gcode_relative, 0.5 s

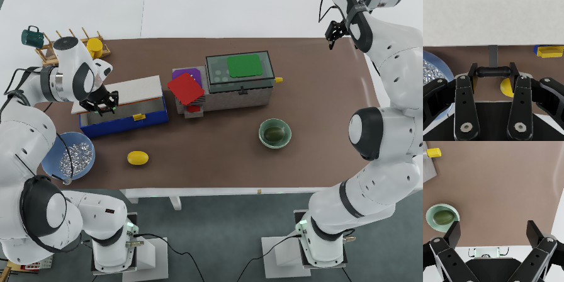R 528 -454 353, -11 -3 -99, -1 -100 3, 87. L 385 408 186, -4 -3 -100, 21 -98 2, 43. Camera -230 27 1163, 44 -1 -90, -2 -100 0

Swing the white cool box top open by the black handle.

T2 G91 G1 X35.5 Y8.1 Z45.1 A1.2 B-4.9 C-0.3 S2.4
